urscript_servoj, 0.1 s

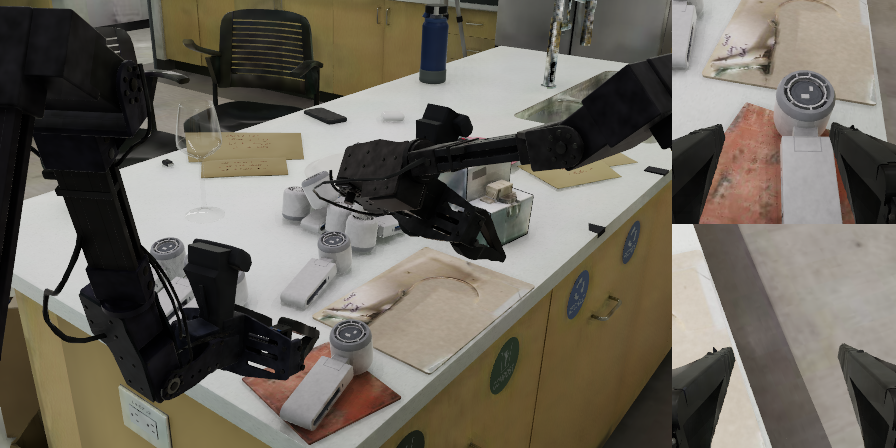R joints 33 45 -25 -54 90 108, 502 -166 166, 25 -78 -57, -92 -38 12, 62. L joints -16 32 43 26 -61 -10, 431 81 109, 74 -62 -26, -63 -77 7, 62. Camera -285 107 577, 90 -10 -42, -11 -99 0
servoj([0.5788, 0.7825, -0.4296, -0.9349, 1.5660, 1.8807]) # right
rq_move(5) # right
servoj([-0.2783, 0.5503, 0.7466, 0.4590, -1.0730, -0.1749]) # left
rq_move(4) # left

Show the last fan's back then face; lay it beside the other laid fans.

servoj([0.4732, 0.7260, -0.3666, -0.9515, 1.5731, 1.8699]) # right
rq_move(1) # right
servoj([-0.3972, 0.5896, 0.8311, 0.2488, -1.1858, -0.0378]) # left
rq_move(0) # left
